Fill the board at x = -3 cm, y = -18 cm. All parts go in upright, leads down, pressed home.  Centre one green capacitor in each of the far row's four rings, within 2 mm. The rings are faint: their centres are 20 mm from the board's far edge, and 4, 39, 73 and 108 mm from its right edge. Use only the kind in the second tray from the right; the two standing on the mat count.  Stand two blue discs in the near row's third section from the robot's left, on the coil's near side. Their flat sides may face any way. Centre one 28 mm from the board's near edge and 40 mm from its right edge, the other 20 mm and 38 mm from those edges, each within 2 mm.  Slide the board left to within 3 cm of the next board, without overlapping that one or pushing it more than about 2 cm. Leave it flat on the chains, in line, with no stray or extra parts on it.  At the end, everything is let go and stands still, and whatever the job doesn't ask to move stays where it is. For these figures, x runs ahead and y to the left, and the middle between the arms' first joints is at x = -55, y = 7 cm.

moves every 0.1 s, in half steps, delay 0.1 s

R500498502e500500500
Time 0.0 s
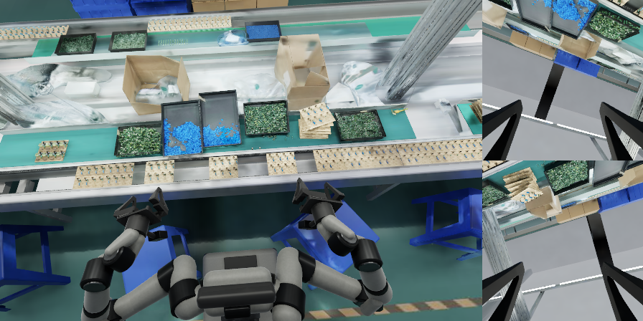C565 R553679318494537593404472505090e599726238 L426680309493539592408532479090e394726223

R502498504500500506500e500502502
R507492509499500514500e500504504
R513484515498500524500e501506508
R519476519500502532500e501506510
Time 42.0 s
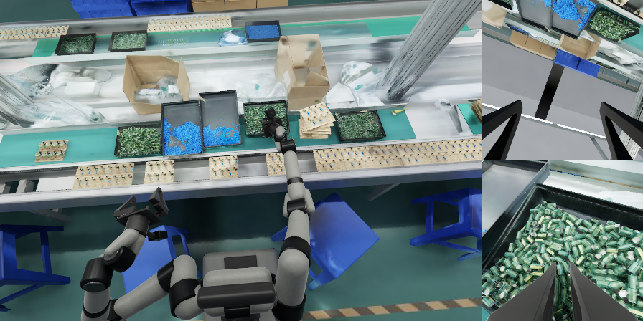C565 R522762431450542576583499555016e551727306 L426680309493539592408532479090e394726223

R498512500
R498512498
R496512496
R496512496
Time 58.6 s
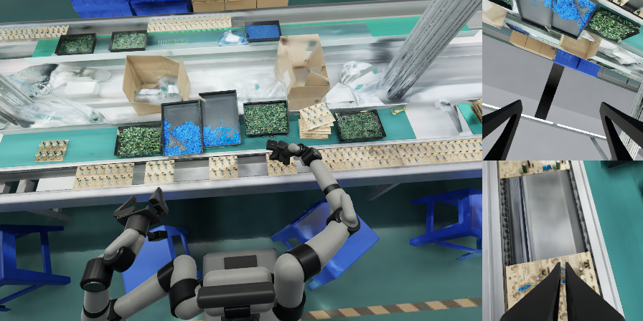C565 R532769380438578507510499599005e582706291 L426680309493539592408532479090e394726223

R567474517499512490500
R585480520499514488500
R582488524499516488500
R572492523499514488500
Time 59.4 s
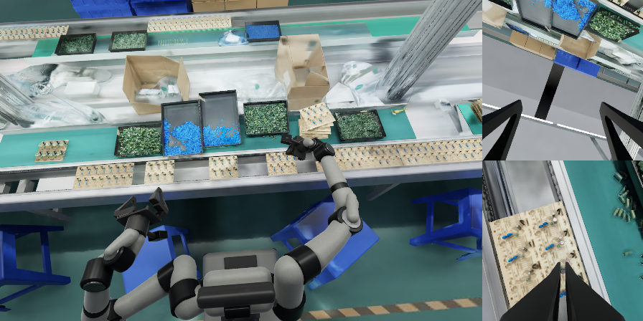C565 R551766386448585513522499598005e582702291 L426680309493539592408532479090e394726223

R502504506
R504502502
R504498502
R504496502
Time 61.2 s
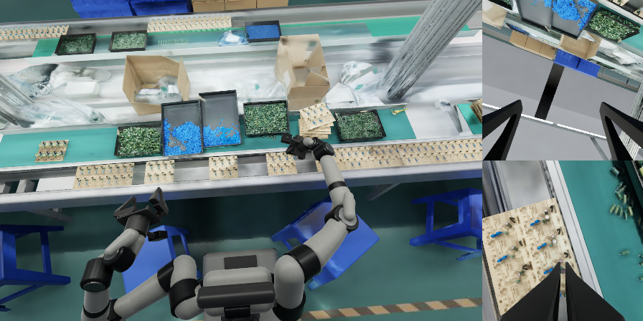C565 R552769388448585512522499598005e580704293 L426680309493539592408532479090e394726223

R500518500
R500518500
R500518498
R500520494
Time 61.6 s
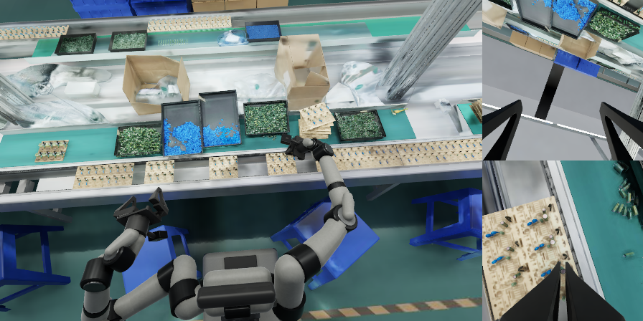C565 R551771388448584512521499598005e580705293 L426680309493539592408532479090e394726223

R500520494
R500518494
R500516494
R500514494
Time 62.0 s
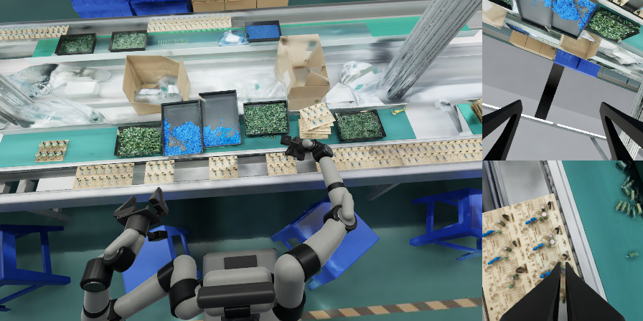C565 R551772388448584513521498598005e580706293 L426680309493539592408532479090e394726223

R500500500
R500500500500500500500
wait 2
R500502498500500500508
R500502498500500500508
R500502500500500500506
hold
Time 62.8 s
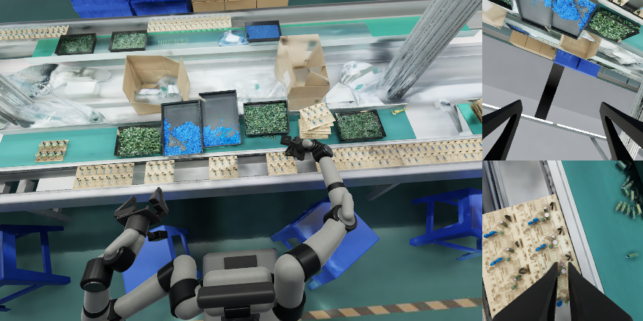C565 R551772388448584513521498598012e580706293 L426680309493539592408532479090e394726223

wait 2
R500494500
R500490500
R500478500
R500470500
R488460503506504496500
R475456506512510495500
R447460510525520492500
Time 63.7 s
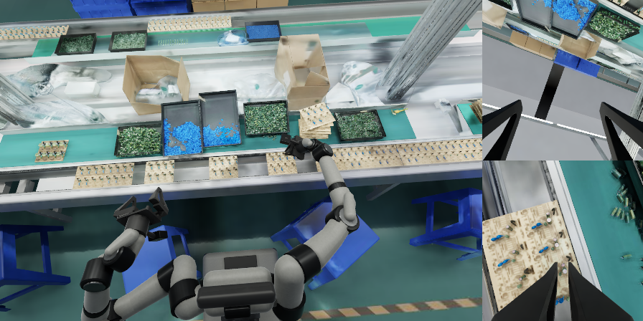C565 R549768388449584515523496597012e581704292 L426680309493539592408532479090e394726223

R433464515535528489500
R411468515541532491500
R402470519542536495500
R390476518538538503500
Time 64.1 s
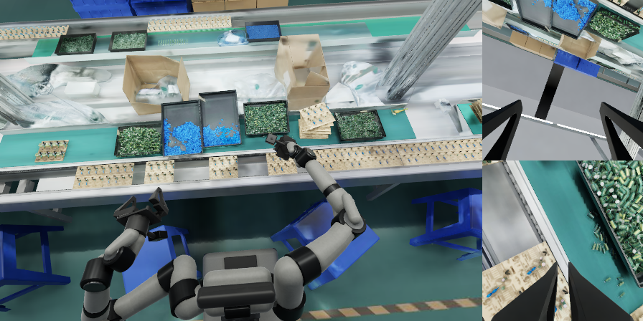C565 R535762392460579546541470586012e582701290 L426680309493539592408532479090e394726223

R374480521535538511500
R352492517526536524500
R348490519522538532500e418622550
R360492520511536535500e403626543
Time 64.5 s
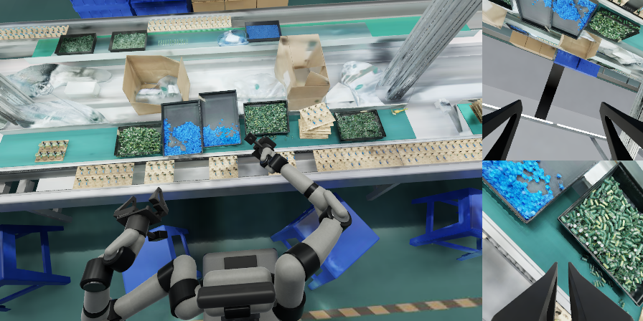C565 R513757397472561574567457561012e574713296 L426680309493539592408532479090e394726223

R365502512501532538500
R385508511493530538500
R399514510489530537500e325634485
R400516502485522535500
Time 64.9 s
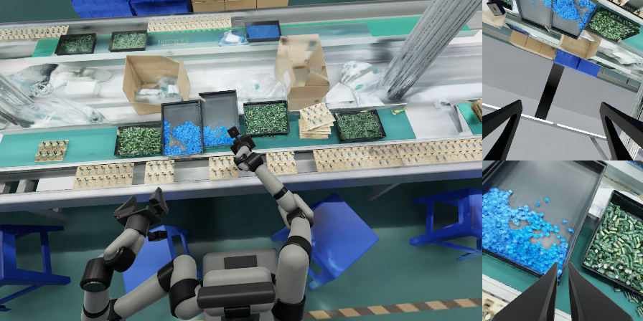C565 R491755402479552582588473540012e550740300 L426680309493539592408532479090e394726223

R409512505483520533500
R439512511486520525500
R447516510488516521500
R459526507491508513500
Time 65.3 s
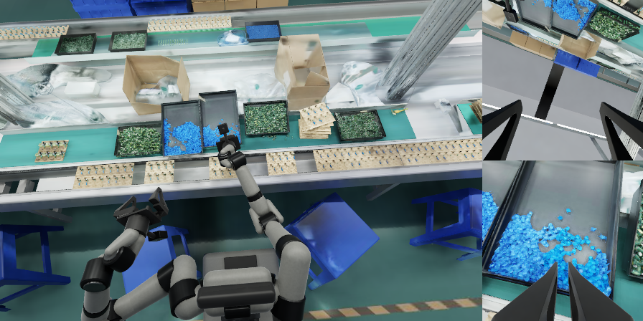C565 R476758404479555581596494529012e525748298 L426680309493539592408532479090e394726223

R479526508496504506500
R493518508e471504490
R500516506e469506488
R492506499
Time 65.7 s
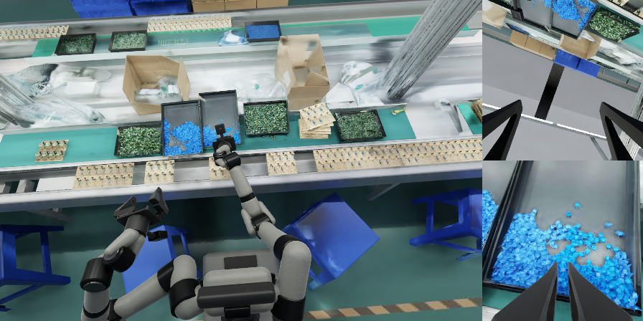C565 R473764406480557580597498525012e517748296 L426680309493539592408532479090e394726223

R492500497
hold
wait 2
R502502504
R505506508
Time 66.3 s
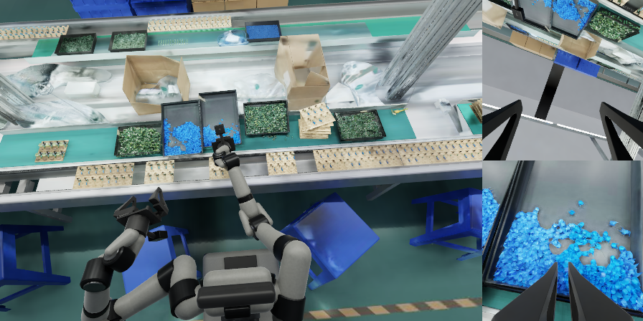C565 R472764406479557580597499526012e515748295 L426680309493539592408532479090e394726223

R507506509
R504510504e481504491
R502510504e477506488
R496516498
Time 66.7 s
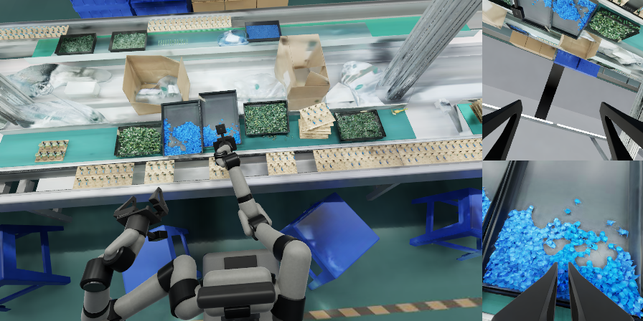C565 R473766407480557579597498526012e514749295 L426680309493539592408532479090e394726223

R496514498
R500508500
R502508500
R502508500e487506491
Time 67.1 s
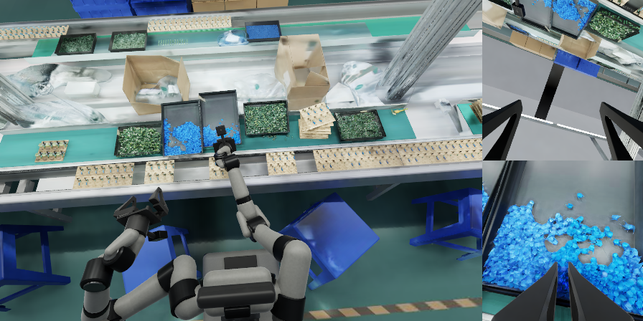C565 R473767406479557579597499526012e512750294 L426680309493539592408532479090e394726223

R500510498e485508489
R500500500500500500500
R500500500
hold
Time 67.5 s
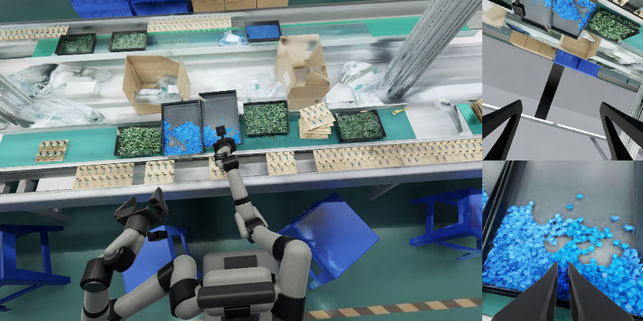C565 R473767407479556580597498526012e511750293 L426680309493539592408532479090e394726223

hold
R500500500500500500495
R500500500500500500495
hold
hold
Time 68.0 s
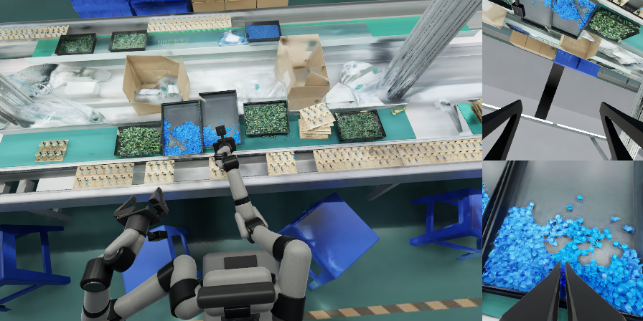C565 R473767407479556580596498526006e511750293 L426680309493539592408532479090e394726223

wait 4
R500492500
R500484500
R510470495500494494500
R521456490501488488500
R546450479504466470500
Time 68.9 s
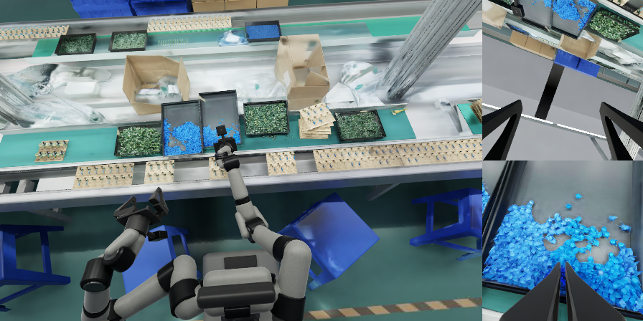C565 R474765406479558579596496528006e515750293 L426680309493539592408532479090e394726223

R565464469505448454500
R599482463506440440500
R615494461507438434500
R622494455507430428500
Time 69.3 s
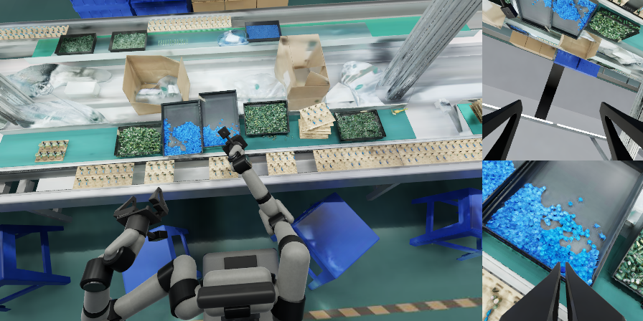C565 R485759399469563571574469560006e541746297 L426680309493539592408532479090e394726223

R624490453508426426500
R632490454508426424500
R630492454510426425500
R626496451508426426500
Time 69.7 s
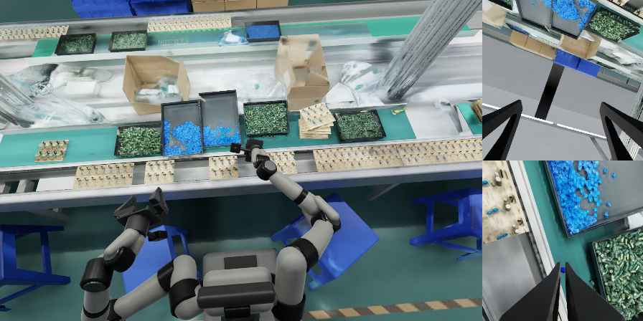C565 R506758388468576556511444582006e576723294 L426680309493539592408532479090e394726223

R622500451505426428500
R618502453507428430500
R616506453507430430500
R612516456505436434500
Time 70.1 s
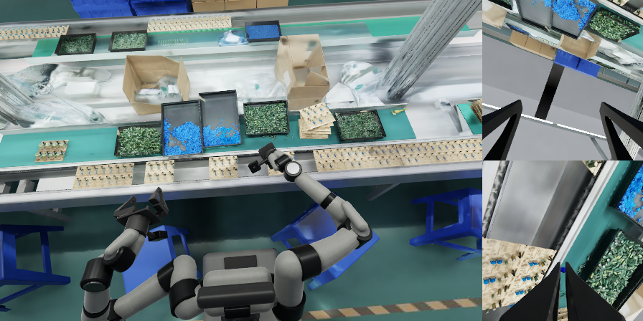C565 R529759377483587546435455561006e590702282 L426680309493539592408532479090e394726223

R603516460503440438500
R587516466502446448500
R576516472503452454500
R562522479503462464500
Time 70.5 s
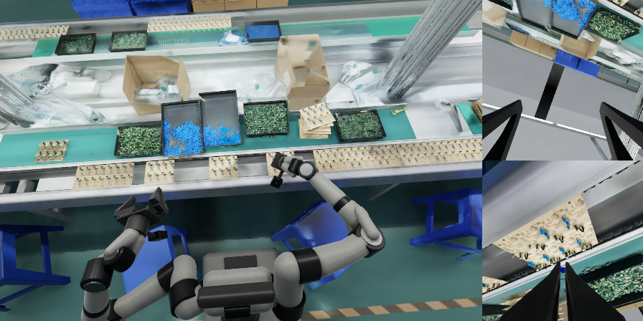C565 R546762370499590544405486527006e593695276 L426680309493539592408532479090e394726223

R552528482500468470500
R531530492499482482500
R518532499501494492500
R508530499
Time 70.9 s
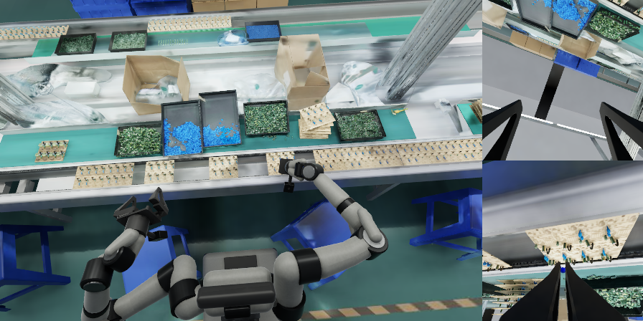C565 R553765369505588546401500513006e593695275 L426680309493539592408532479090e394726223

R502526498
R502514502
R498508502
R498504500
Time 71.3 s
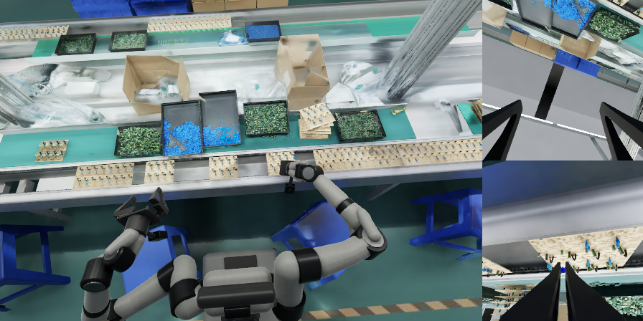C565 R554768368506589546401501512006e594696275 L426680309493539592408532479090e394726223

R500504500
R498504500
R500504500
R500504500
R500504498
R498504498
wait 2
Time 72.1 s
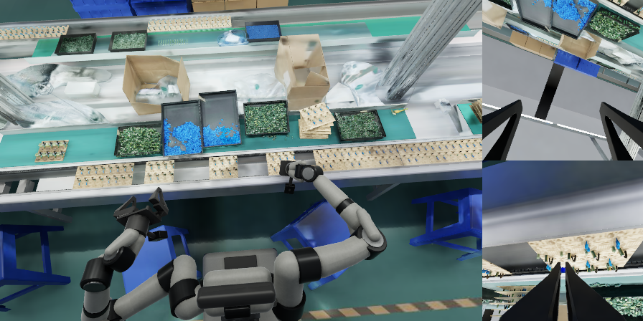C565 R554769368506589546401500512006e593696275 L426680309493539592408532479090e394726223

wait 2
R502508502
R504516504
R504522502
R504520502
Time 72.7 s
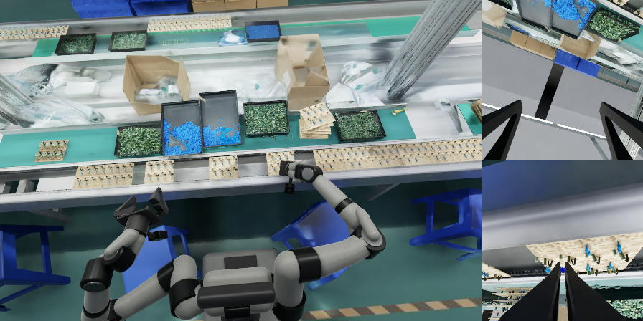C565 R554771369506589546401500512006e593697276 L426680309493539592408532479090e394726223

R502514500
R502510500
R504508500
R502508500
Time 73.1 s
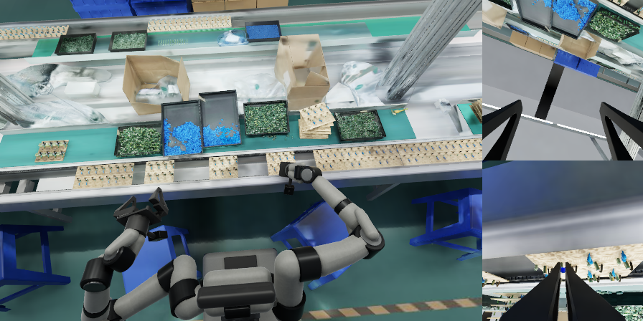C565 R554773369506589546401500512006e593699276 L426680309493539592408532479090e394726223

R504512500
R502516500
R502514498
R502506498
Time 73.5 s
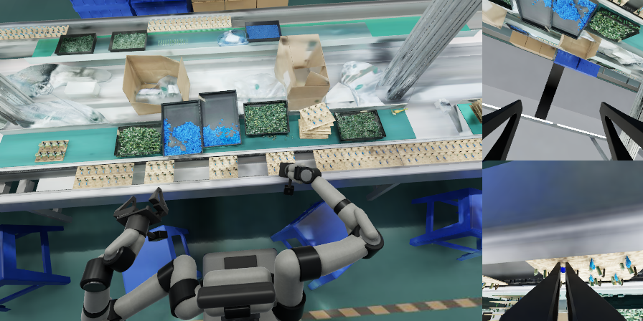C565 R554775369506589546401500512006e593699276 L426680309493539592408532479090e394726223

R502504498
R502504498
R502504498
R502504498
R502504498
R502504498
R502504498
hold
R502504498498500500508
R502504498498500500508
R502502500500500500506
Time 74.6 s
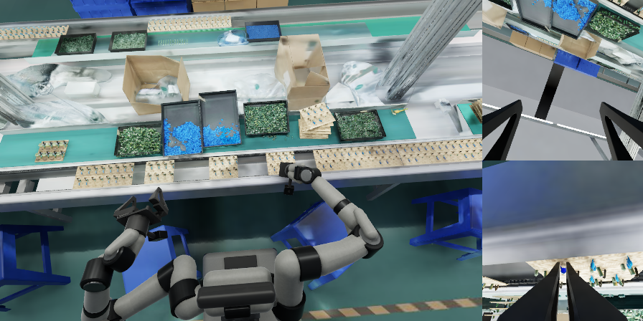C565 R554775369506589546401500513011e593700277 L426680309493539592408532479090e394726223

hold
R498502498
R498502498
R498498498
R498492498
R498480498
R498468498
R481458509499508510500
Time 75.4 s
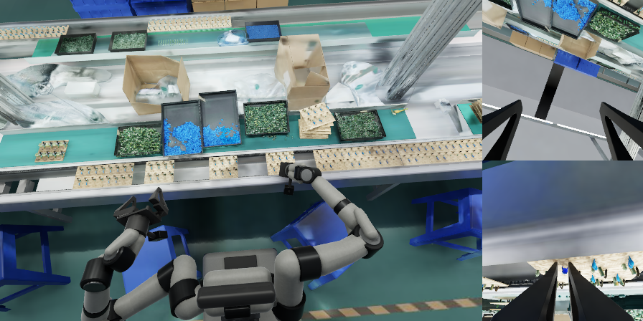C565 R554775369505589545401499513013e593699277 L426680309493539592408532479090e394726223

R472448522503520518500
R439446542505540540500
R415446558506556559500
R395454562503566572500
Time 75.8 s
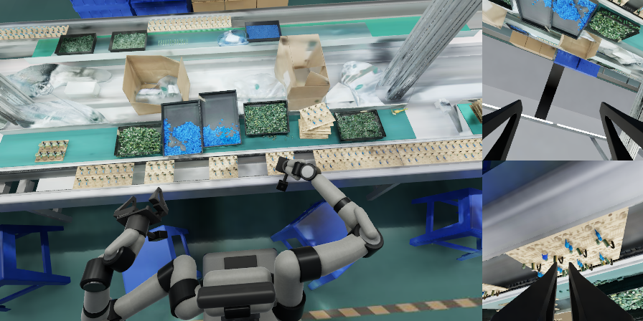C565 R544767375492589545411473537013e592701279 L426680309493539592408532479090e394726223

R391464560500570576500
R383472557500570580500
R371466559504568583500
R371468559504568581500
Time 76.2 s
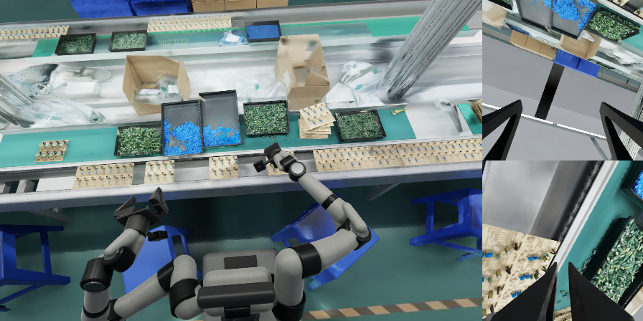C565 R525762388473578556468438571013e586713286 L426680309493539592408532479090e394726223

R369470556502568580500
R363472556502568582500
R365472556502570584500
R373480557500570582500
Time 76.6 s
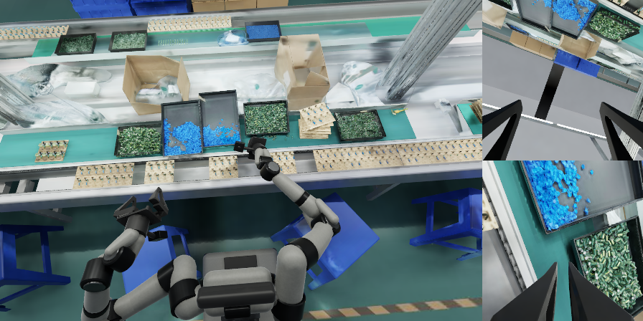C565 R504758398467561572532436569013e570732294 L426680309493539592408532479090e394726223

R376484553500566580500
R382486547500558574500
R394484544499554568500
R413488542502548558500
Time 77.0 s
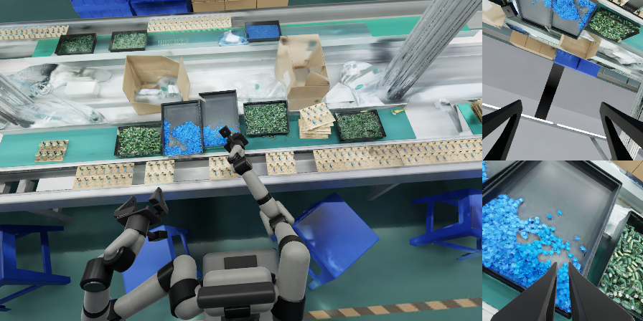C565 R483758409477546586585466541013e534749296 L426680309493539592408532479090e394726223

R421486538502542550500
R440494530501530538500
R458498525502522526500
R478500520503512514500
